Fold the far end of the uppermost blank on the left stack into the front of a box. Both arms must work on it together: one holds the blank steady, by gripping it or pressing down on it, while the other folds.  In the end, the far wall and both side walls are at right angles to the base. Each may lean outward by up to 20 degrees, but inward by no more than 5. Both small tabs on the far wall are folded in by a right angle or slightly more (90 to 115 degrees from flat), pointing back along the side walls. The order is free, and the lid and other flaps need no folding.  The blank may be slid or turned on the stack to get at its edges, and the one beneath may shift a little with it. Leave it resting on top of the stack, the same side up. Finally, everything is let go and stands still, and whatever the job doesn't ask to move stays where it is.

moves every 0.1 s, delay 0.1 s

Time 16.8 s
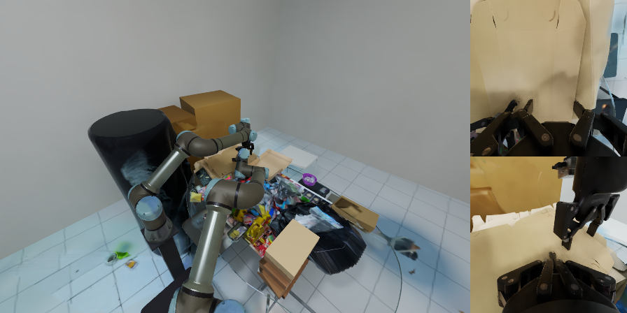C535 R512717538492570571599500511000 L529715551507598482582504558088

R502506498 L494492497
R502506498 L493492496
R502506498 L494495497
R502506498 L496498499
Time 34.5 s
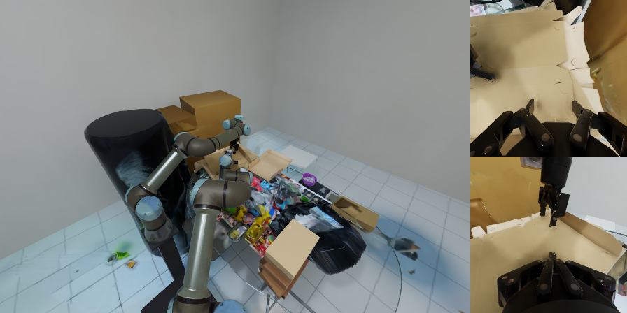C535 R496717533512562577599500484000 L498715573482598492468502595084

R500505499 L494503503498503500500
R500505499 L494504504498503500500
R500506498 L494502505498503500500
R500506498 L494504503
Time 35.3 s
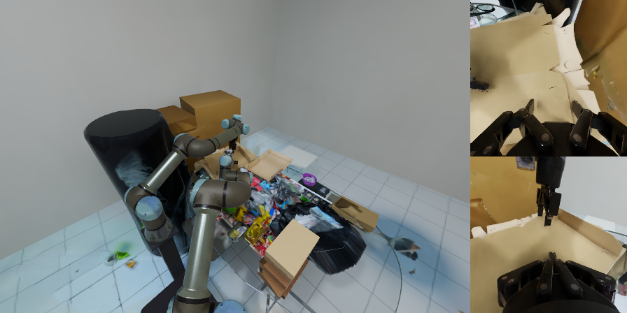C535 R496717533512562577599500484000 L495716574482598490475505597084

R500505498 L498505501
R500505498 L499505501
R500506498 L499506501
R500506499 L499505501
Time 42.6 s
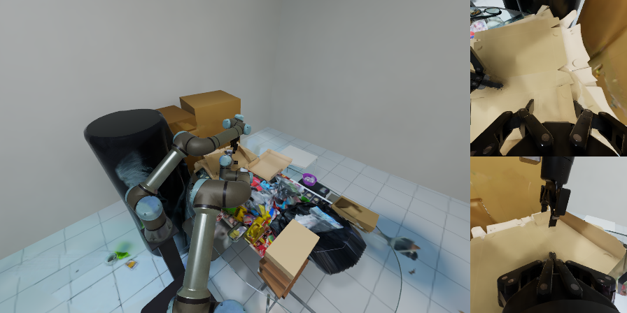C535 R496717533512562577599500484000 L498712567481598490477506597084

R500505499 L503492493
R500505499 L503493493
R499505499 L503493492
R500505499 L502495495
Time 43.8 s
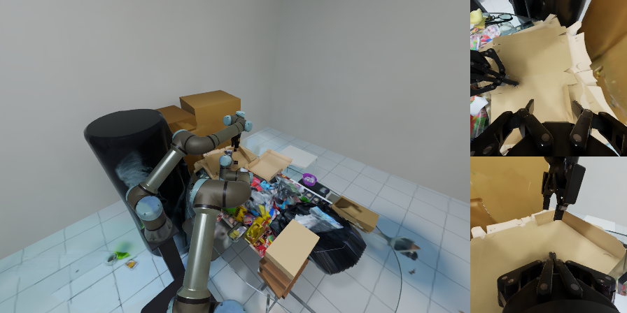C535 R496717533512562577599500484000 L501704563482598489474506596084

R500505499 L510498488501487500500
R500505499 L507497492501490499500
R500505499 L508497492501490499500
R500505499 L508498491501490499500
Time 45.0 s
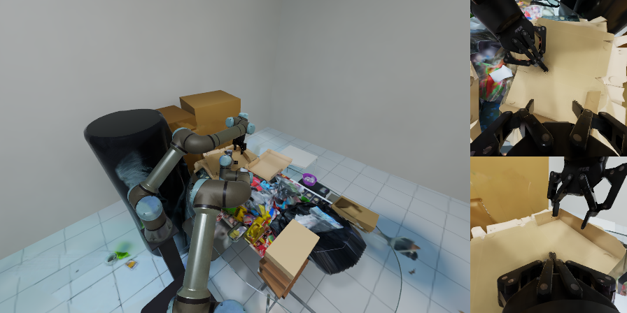C535 R496717533512562577599500484000 L511705551488598484436504577084

R500505498 L510498488501487499500
R500505498 L508498492501490500500
R500505499 L508497492501490500500
R500506499 L508498491501489500500
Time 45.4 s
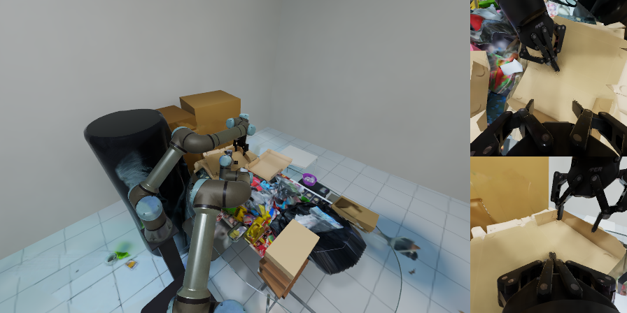C535 R496717533512562577599500484000 L514705547490598483427504568084

R500505499 L510498488501487500500
R500505499 L508498491501490500500
R500505499 L508497491501490500500
R500505499 L508498491501489499500
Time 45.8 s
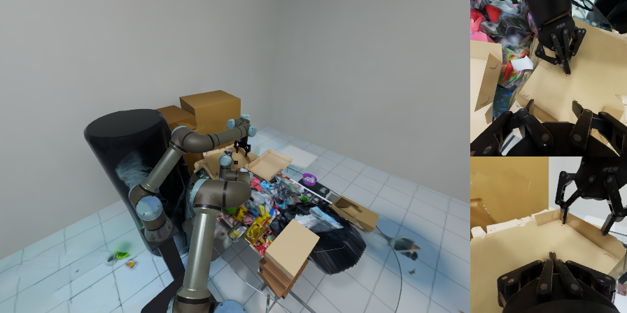C535 R496717533512562577599500484000 L517705543492598483418504557084

R500505499 L510498489501487499500
R499505499 L508498491501490499500
R500505499 L508497491501490500500
R500505499 L508498490501489500500
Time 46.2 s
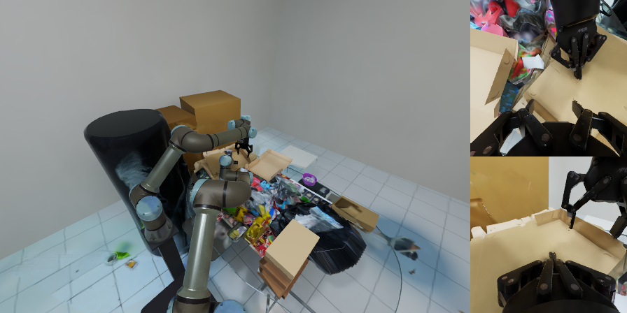C535 R496717533512562577599500484000 L521706539495598482411504545084

R500505499 L510498489501487500500
R500505499 L508498491501489500500
R500505499 L508498492501490500500
R500505499 L508498491501489499500
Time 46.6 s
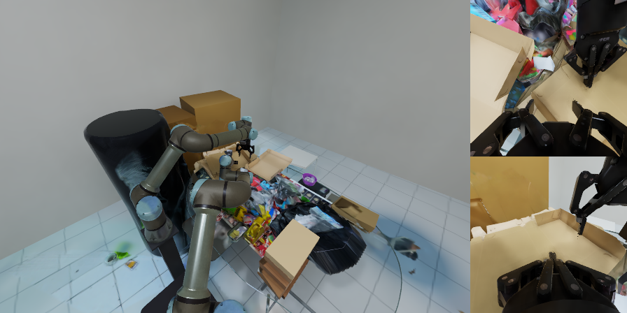C535 R496717533512562577599500484000 L524706535497598482405503532084

R500505499 L510499489501488499500
R500505499 L508502490501488499500
R500505499 L508506491501490500500
R500505499 L504504495501494500500
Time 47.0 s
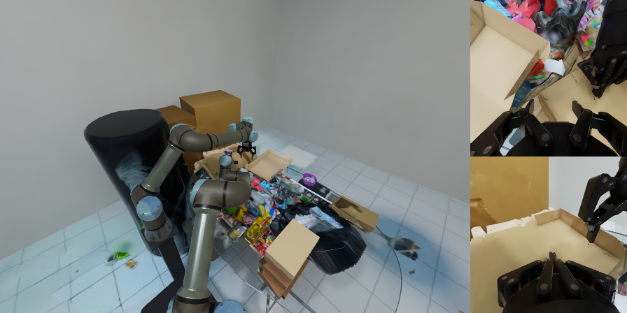C535 R496717533512562577599500484000 L527707531501599483401504516084

R500505498 L501506498501497500500
R500505498 L498509501
R500505499 L498511501
R500505499 L498511501
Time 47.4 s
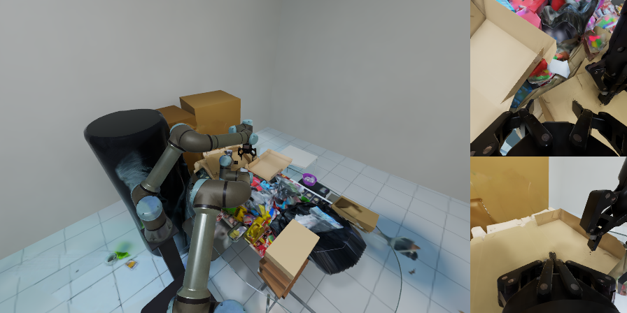C535 R496717533512562577599500484000 L528711530501599483401504514084

R500505499 L498514501
R500506499 L497516501
R500505499 L494513501500505500500
R500505499 L490511501501511500500
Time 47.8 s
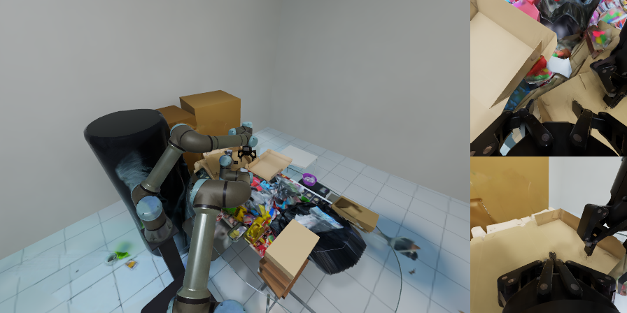C535 R496717533512562577599500484000 L528715529501599483401504514084

R500505499 L487506503501518499500
R500505499 L486502504502520499500
R500505499 L488497507501522498500
R500505499 L490498508501521499500
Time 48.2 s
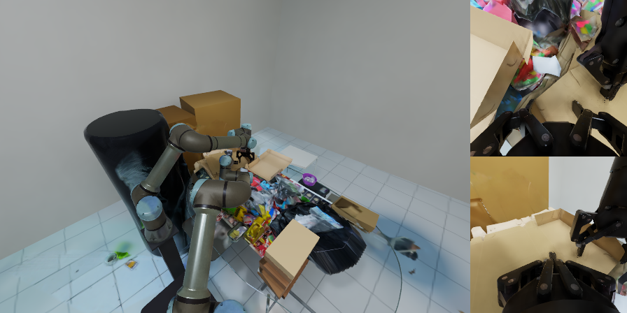C535 R496717533512562577599500484000 L523718530498599485408504539084

R500505499 L492498509501522499500
R500505499 L493500509501521499500
R500505499 L493500510501522499500
R500505499 L494499512500522500500
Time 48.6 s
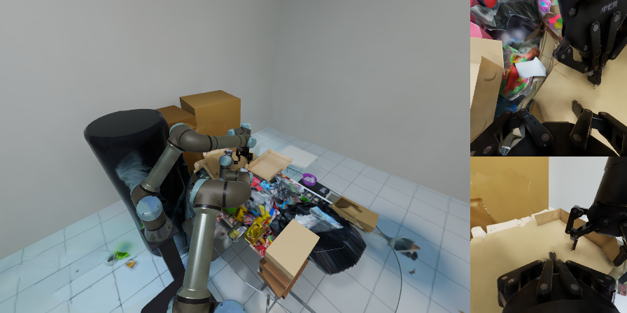C535 R496717533512562577599500484000 L521717532496599486422506562084

R500505499 L494499512500522500500
R500505499 L495499512500522500500
R500505498 L496500512500521499500
R500505499 L497500513500522499500
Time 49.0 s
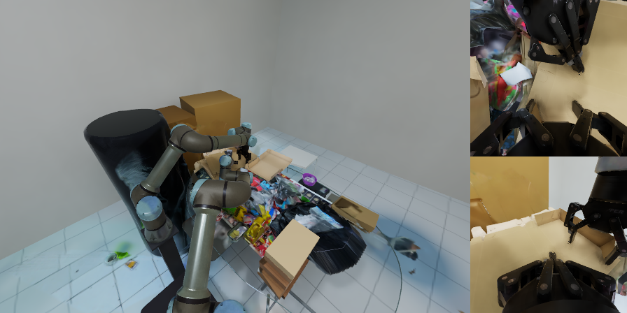C535 R496717533512562577599500484000 L520717535492599487440506580084

R500505499 L498500514499521500500
R500505499 L498500514499521500500
R500505498 L499500514499521500500
R500505499 L499500513499521500500
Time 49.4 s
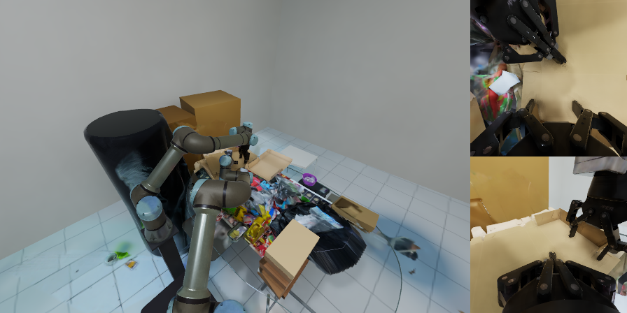C535 R496717533512562577599500484000 L520718539489599488467508594084

R500505499 L499499509500514500500
R500505499 L499499506500506500500
R500505498 L498499500501499500500
R500505499 L498497497501496501500
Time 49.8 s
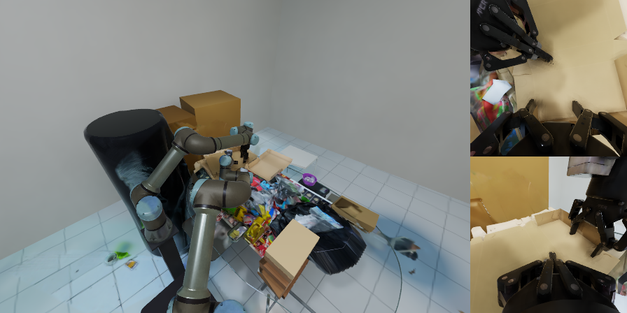C535 R496717533512562577599500484000 L520718541488599489479508597084

R500505499 L497497491503492502500
R500505499 L498495488504490503500
R500505498 L498495490503492503500
R500505499 L499495491503492502500
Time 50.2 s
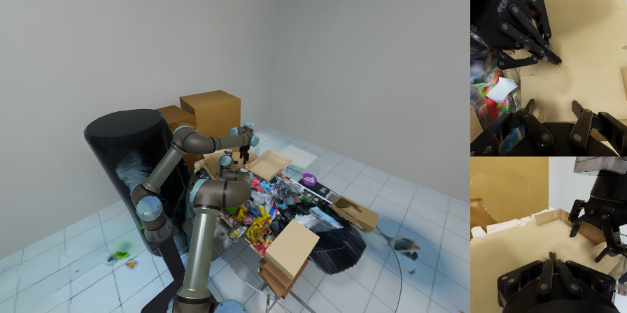C535 R496717533512562577599500484000 L520717537486598490470505595084

R500505499 L498496491503492502500
R500505499 L498496490503491502500
R500505498 L498496495502495502500
R500505499 L499496495502496502500
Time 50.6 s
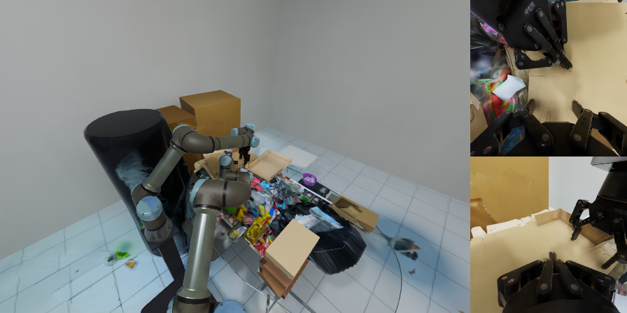C535 R496717533512562577599500484000 L519717534484598491460501592084

R500505499 L499496495502495502500
R500505499 L498496493502494502500
R500505499 L498496494502494501500
R500505499 L498496495502496501500
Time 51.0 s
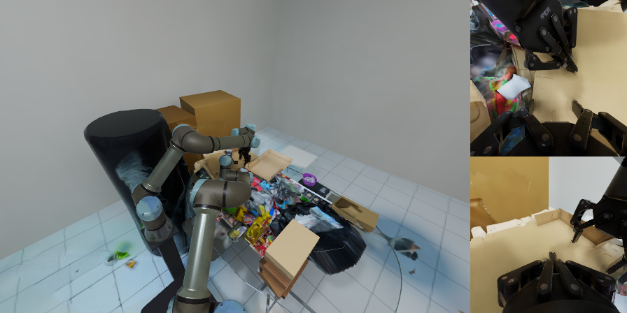C535 R496717533512562577599500484000 L519716531481598492454498589084

R500505499 L499497497502496501500
R500505499 L499499497502497501500
R500505499 L499500496501497501500
R500505499 L500499497501497500500
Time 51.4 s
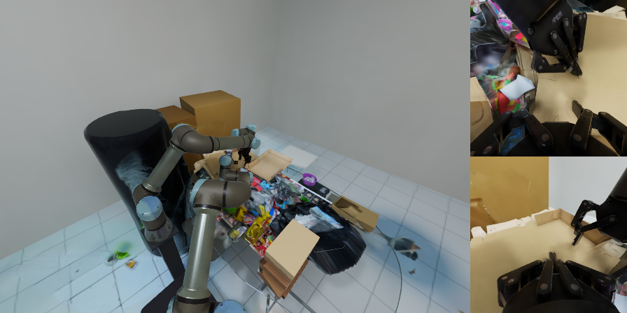C535 R496717533512562577599500484000 L519717529481598493450496587084

R500505499 L500499497
R500505498 L500499498502498500500
R500505499
R500505499 L499499501
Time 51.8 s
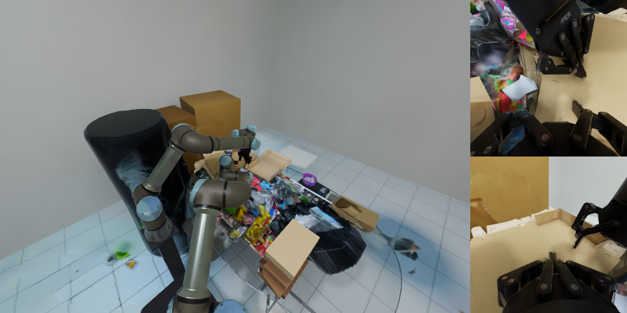C535 R496717533512562577599500484000 L519717528480598493448495585084

R500505499 L499500501
R500505499 L499501501
R500505499 L500500501
R500505499 L500500502
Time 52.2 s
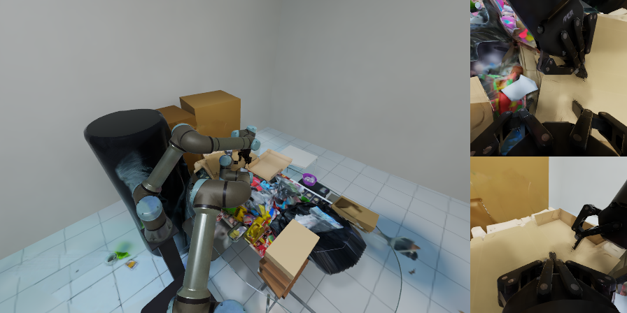C535 R496717533512562577599500484000 L519718528480598493448495585084

R499505498 L500500502
R500505498 L499501502
R500505499 L499502501
R500506499 L499503501
R500505499 L499502501
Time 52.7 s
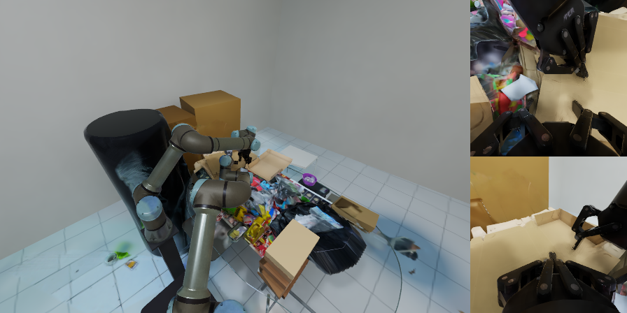C535 R496717533512562577599500484000 L519718527481598494448495585084

R500505499 L499502502
R500505499 L499503502
R500505499 L499503502
R500505499 L499502502
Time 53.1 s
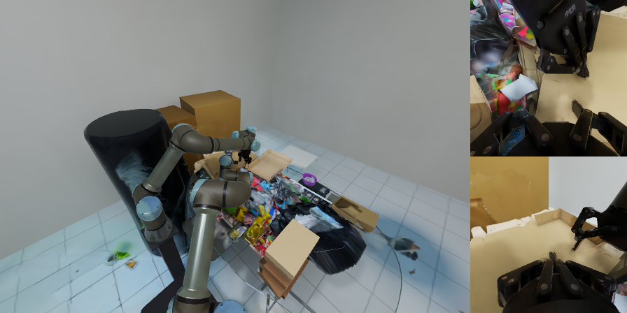C535 R496717533512562577599500484000 L519719528481598494448495585084

R500505499 L499501501
R500505499
R500505498
R500505498
R500505499
R500506499
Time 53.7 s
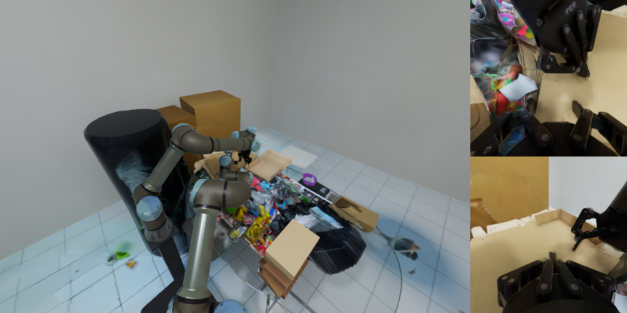C535 R496717533512562577599500484000 L519719528481598494448495585084

R500505499
R500505499
R500505499
R500505499
R500505499
R500505499
R500505499 L498500503
R500505499 L498500505
R500505499 L497501507
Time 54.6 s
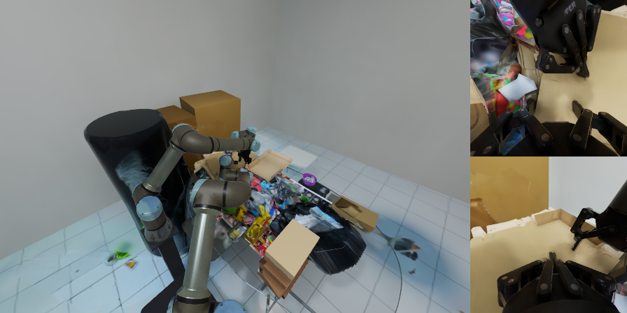C535 R496717533512562577599500484000 L518719528481598494448495585084

R500505499 L498501506
R500505499 L499501504
R500506498 L499501503
R500506498 L499501502
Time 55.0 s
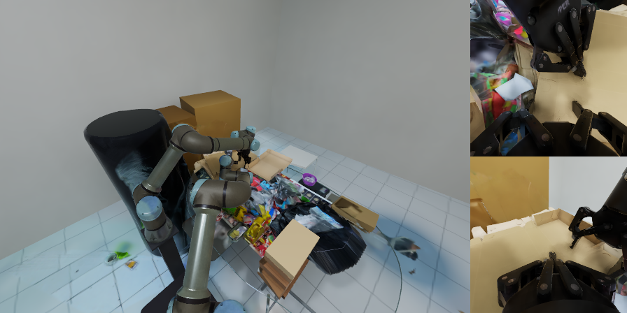C535 R496717533512562577599500484000 L518719530481598494448495585085

R500505498 L499501502
R500505499 L499499502
R500505499 L499498502
R500505499 L499496502
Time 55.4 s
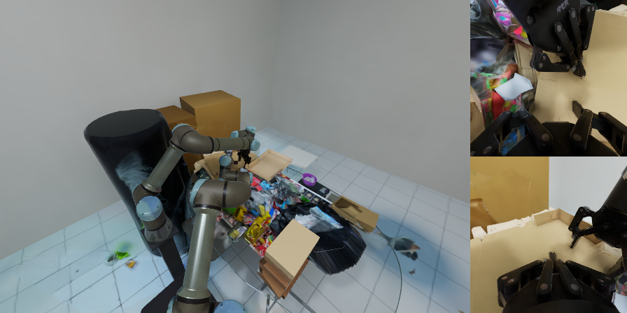C535 R496717533512562577599500484000 L518719530481598494448495585085

R500506498 L499495502
R500505498 L499492503
R501505499 L499490504
R501506499 L499486505
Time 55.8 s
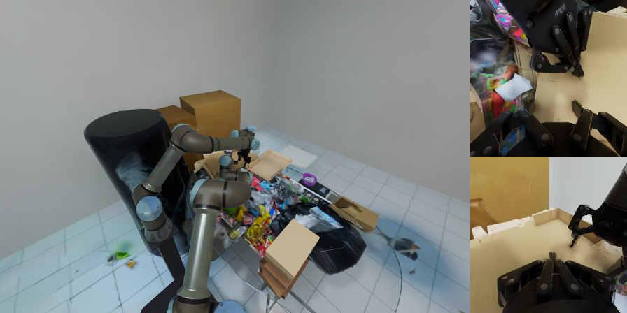C535 R496717533512562578599500485000 L517718530480598494448495585085

R501506499 L499486505
R501505498 L498486506
R501505498 L498487507
R501505498 L499490505
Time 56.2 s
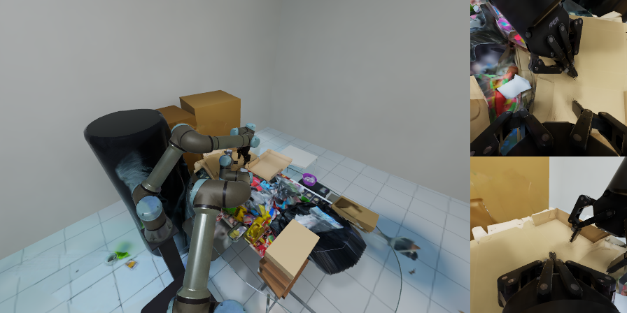C535 R496717533512562577599500485000 L517714532480598494448495585085

R501505499 L500495503
R501505499 L501498500
R501505499 L501498500
R501505498 L501498500
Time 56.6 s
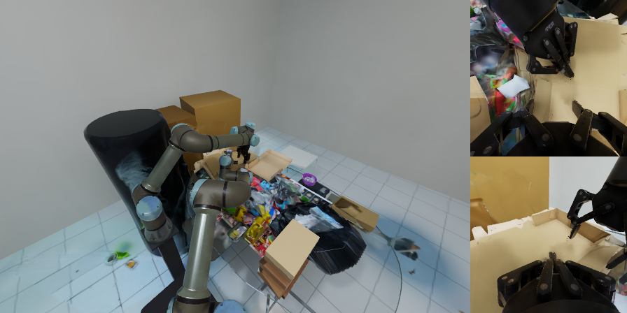C535 R496717533512562577599500485000 L516712533480598494448495585084

R501505498 L501498500
R501505498
R501505499
R501505499
R501505499
R501505499
R501505499
R501505498
R501505498 L502500498500497500500
R501505499 L504500496500495500500
R501505499 L504501495499494500500
R501505499 L503503495499496501500
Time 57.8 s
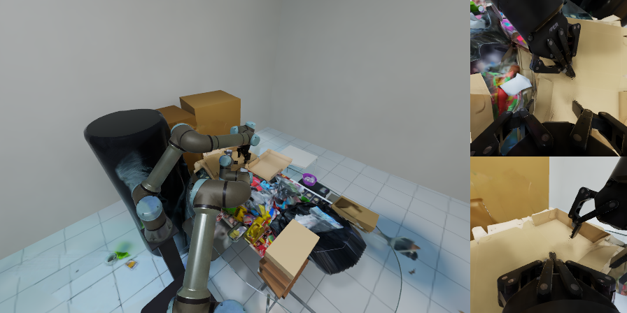C535 R496717533512562577599500485000 L517712532481598493445495583084

R501506499 L501506497
R501505499 L500509498
R501505499 L498508502
R501505498 L497506503
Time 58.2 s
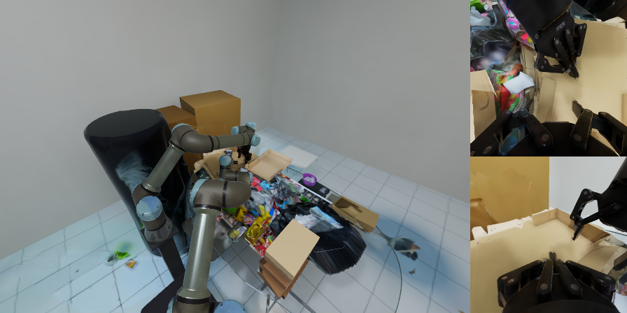C535 R496717533512562577599500485000 L518713531481598492443495582084

R501505498 L496502506
R501505498 L495498507
R501505499 L495497508
R501505499 L495497507
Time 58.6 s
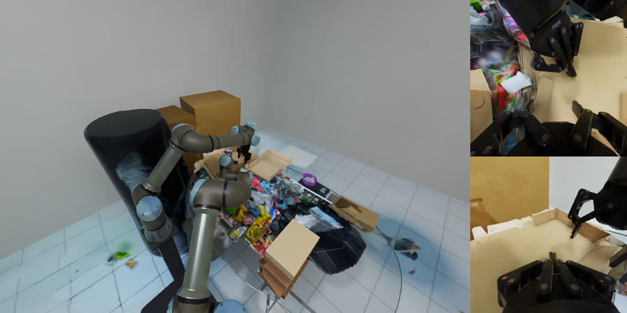C535 R496717533512562577599500485000 L517712533481598492443495582084

R501505499 L495498508
R501505499 L495499507
R501505498 L495500506
R501505499 L496500505
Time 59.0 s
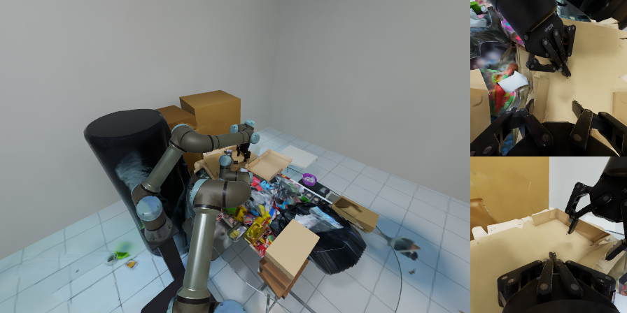C535 R496717533512562577599500485000 L516710536481598492443495582084

R501505499 L496501505
R501505499 L496501505
R501505498 L496502504
R501505498 L496501504
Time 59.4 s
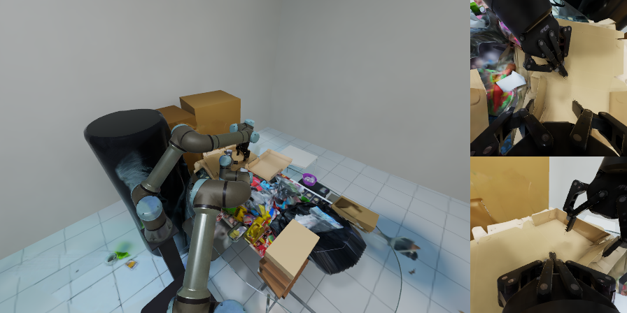C535 R496717533512562577599500485000 L515709537481598492443495582084

R501505499 L497502504
R501505499 L497502504
R501505499 L497502504
R501505499 L497502503
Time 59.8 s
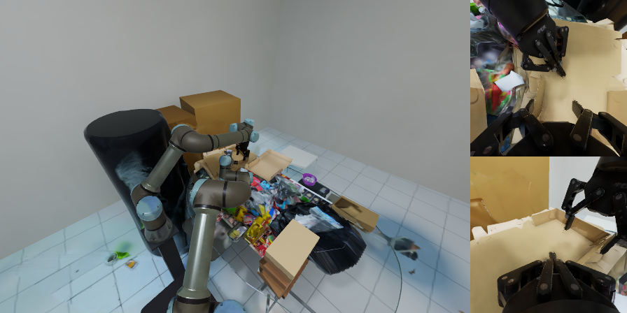C535 R496717533512562577599500484000 L515709538481598492443495582084

R501505499 L497502502
R501505499 L498503500
R501505498 L499499498
R501505498 L501494496
R501505499 L501494496
